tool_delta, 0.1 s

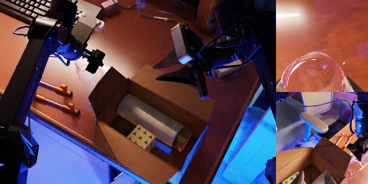R 39 601 412, -92 37 -11, -16 -12 98, 25. L -155 766 575, 25 89 37, 83 0 -56, 74. Camera 874, -1 86 52, 100 2 0

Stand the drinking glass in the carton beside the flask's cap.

R499515482492504520499 L505500498499502501459
